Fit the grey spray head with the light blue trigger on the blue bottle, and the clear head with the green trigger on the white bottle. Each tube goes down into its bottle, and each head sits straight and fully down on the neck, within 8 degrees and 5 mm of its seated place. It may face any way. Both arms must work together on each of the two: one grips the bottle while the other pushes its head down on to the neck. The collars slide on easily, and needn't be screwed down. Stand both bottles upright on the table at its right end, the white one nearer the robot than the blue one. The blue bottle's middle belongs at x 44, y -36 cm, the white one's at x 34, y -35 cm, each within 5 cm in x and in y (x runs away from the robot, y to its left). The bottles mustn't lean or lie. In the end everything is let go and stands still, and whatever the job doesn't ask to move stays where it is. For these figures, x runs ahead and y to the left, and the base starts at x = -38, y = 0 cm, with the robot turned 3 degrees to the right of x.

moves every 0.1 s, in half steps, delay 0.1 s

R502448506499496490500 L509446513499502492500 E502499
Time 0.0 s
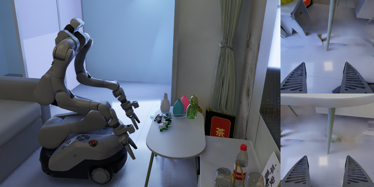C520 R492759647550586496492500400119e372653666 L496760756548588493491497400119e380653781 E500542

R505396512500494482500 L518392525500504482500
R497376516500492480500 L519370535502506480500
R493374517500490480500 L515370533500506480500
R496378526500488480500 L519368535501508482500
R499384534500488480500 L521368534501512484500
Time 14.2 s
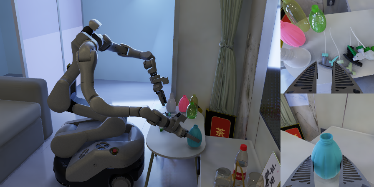C520 R588711621577556530534502406088e439649608 L549701736538592489471501404048e465596803 E500542

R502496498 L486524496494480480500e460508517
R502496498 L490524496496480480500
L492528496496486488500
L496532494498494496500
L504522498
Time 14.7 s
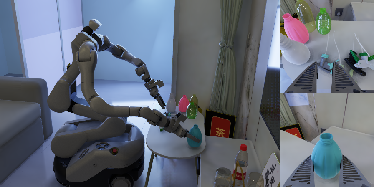C520 R588711621577556530535502406088e440649608 L548707735552585492484501401048e459599805 E500542

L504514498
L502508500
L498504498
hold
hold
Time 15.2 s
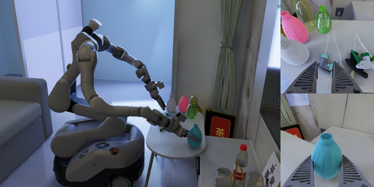C520 R588711621577556530535502406088e440649608 L549709734552585492485501401048e460602804 E500542

R500512498500502502490 L514522504
R500522498 L528542506
R498522500 L534548503
R500516502 L532548497
R500508502 L526540496
R500504504 L522532494
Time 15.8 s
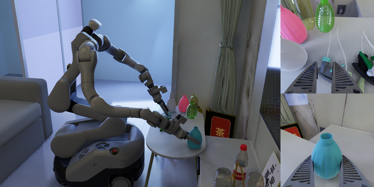C520 R589714620577556529534502406088e440649608 L556720735552585493485501401048e463607800 E500542

R498504504 L514522496
R498504504 L508512496
R498504502 L504504498498502500465
R498504502 L502502500498502500465
R498504502 L500500506500500500483
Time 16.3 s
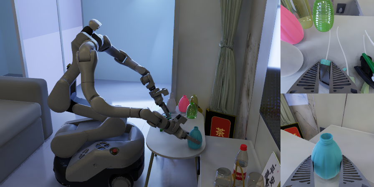C520 R589714620577556529534502406088e440649609 L558723734552585491484499401030e465609798 E500542

R498504502 L500500504502500500483
R498504502 L500500504502500500483
R498504502
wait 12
L496468498500502500490
L494438494502504498490
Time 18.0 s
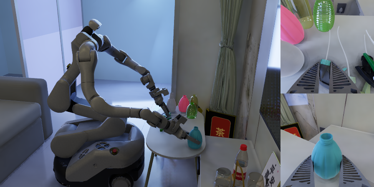C520 R589714620578556529534502406088e440649609 L557719734552585492483501401030e464607799 E500542

L502410484506514490490
L501404472510526486490
L507396460516538480490
L511390452520546474490
L511400440524552474490
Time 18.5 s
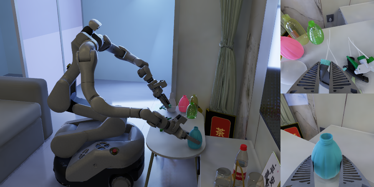C520 R589714620578556529534502406088e440649609 L558695725562577485455519413030e465599802 E500542

L509416436530554475490e512488498
L513428428536558473490e528498485
L513438420540562475490
L514438418540562475490
L523430420539560471490
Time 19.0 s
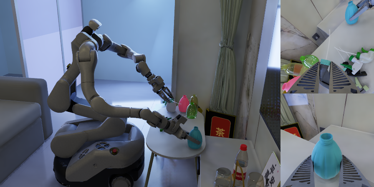C520 R589714620578556529534502406088e440649609 L560680707568569475428556460030e473593799 E500542

L523428420539562471490
L526422417539562471490
L532416417539560469490
L532414413537562469490
L538422407535560465490
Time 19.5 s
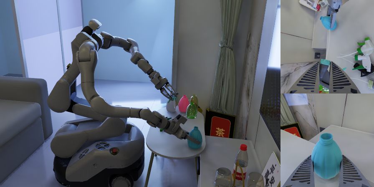C520 R589714620578556529534502406088e440649609 L563669690566565464436575519030e485581791 E500542

L544430401535560459490
L542448389533558455490
L544456383529558453490
L542468379529558453490e539484433
L544470379529558451490e537490429
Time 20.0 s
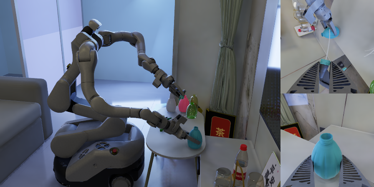C520 R589714620578556529534502406088e440649609 L575656663567550445492578562030e496568776 E500542

L538486383529556453490
L538484381529556453490
L538482383529554453490
L536484389527552455490
L528494407525542460490
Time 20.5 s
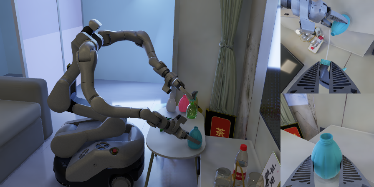C520 R589714620578556529534502406088e440649609 L586652635555539426554551567030e503565756 E500542

L523502424525532464490
L513508442521522472490
L507510456516514478490
L504510474510508486490
L502508484506504492490
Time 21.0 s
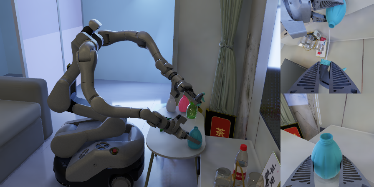C520 R589714620578556529534502406088e440649609 L590653622550539423576523561030e504566739 E500542

L502506492
L500504498
L502502502
hold
L502516498
L504532496504500500490
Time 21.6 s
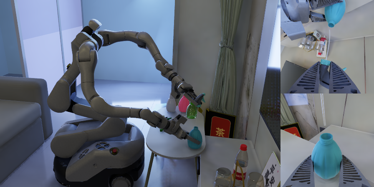C520 R589714620578556529534502406088e440649609 L590654621551539423576522561030e504567737 E500542

L500542494
L496544494
L494554494
L492560494
L488572492
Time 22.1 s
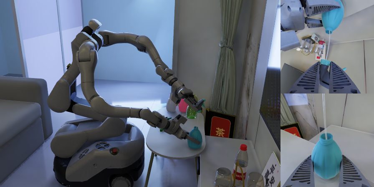C520 R589714620578556529534502406088e440649609 L590666620551540424576520561030e504575732 E500542

L488578492
L490578494
L490576496
L492562496
L492548496
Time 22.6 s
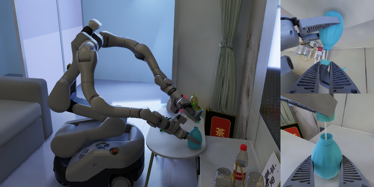C520 R589714620578556529534502406088e440649609 L589683619551540424576521561030e502588727 E500542

L494528498
L496518498
L498508500
L498504500
hold
